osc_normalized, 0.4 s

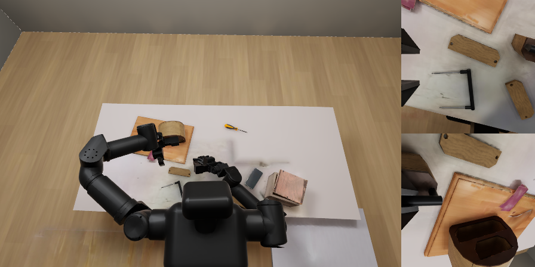R 374 31 124, 47 54 -69, 84 -3 54, 14. L 333 254 222, -34 -8 -94, -91 -21 35, 34. Camera 6 3 1375, 40 2 -92, 1 -100 -2

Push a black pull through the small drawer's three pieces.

[-0.004, -0.005, 0.002, 0.005, -0.013, -0.002, 0.45, 0.000, 0.000, 0.000, 0.000, 0.000, 0.000, 0.37]
